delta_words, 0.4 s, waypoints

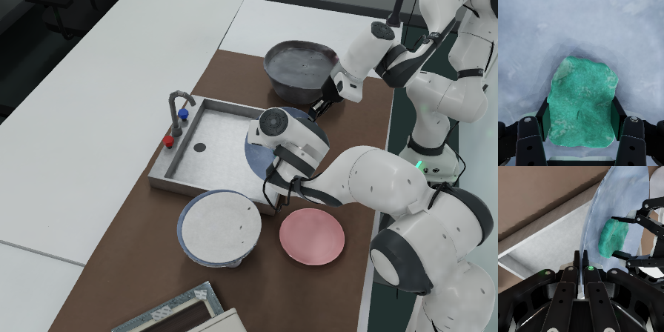R 187 936 941, -44 90 -5, -60 -33 -73, 5. L 114 994 894, 17 83 54, -58 -36 73, 56. Camera 1192, 0 77 63, 100 0 0

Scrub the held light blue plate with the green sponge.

R right 0 close 5 L left 39 down 35 near 19 tipaway 1 cw 2 tipright 1 close 40
